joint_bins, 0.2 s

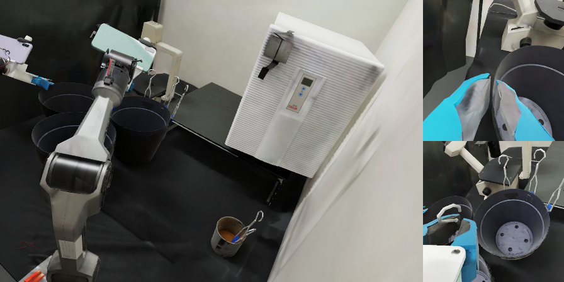R joints 30 84 -98 7 51 142, 409 -22 339, 71 45 -54, 43 -89 -18, 5. L joints 14 69 -51 -27 16 158, 452 323 175, 88 -1 -48, 9 -98 19, 1. Camera -262 -538 775, 81 21 -55, 42 -86 28

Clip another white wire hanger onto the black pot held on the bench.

138 137 126 127 118 126 0 128 128 128 128 128 128 0
